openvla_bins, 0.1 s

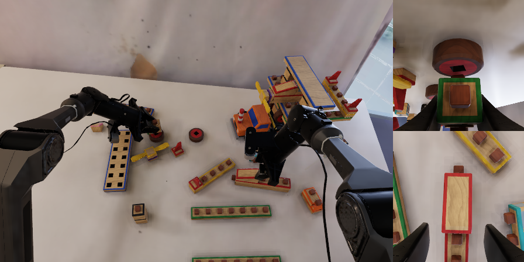R 176 103 730, -26 57 78, 15 -77 62, 48. L -141 -17 859, 68 29 67, -25 -77 59, 31. Camera 733, 0 -61 -79

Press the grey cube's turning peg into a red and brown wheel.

128 128 128 128 128 128 127 128 128 128 128 128 128 0
